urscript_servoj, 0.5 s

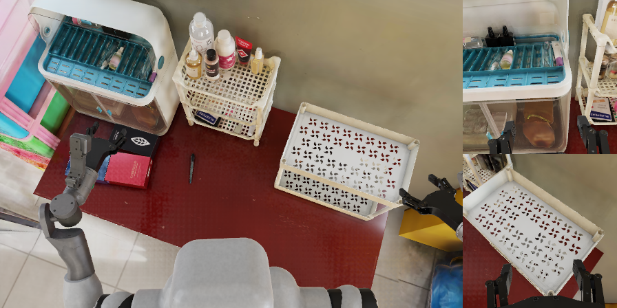R joints -68 45 104 -122 49 58 70, 257 -432 470, 73 32 -60, 39 -92 -1, 72. L joints 12 28 -29 -126 -28 47 -26, 468 329 350, 93 -26 -25, -28 -96 -2, 72. Camera 64 -11 1344, 31 1 -95, -2 -100 -1
servoj([-1.1811, 0.7819, 1.8173, -2.1367, 0.8536, 1.0163, 1.2240]) # right
rq_move(0) # right
servoj([0.2122, 0.4923, -0.5124, -2.2041, -0.4971, 0.8135, -0.4533]) # left
rq_move(0) # left

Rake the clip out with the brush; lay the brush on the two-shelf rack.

servoj([0.3904, 0.3833, -0.4185, -2.2717, -0.4031, 0.6967, -0.3959]) # left
rq_move(42) # left
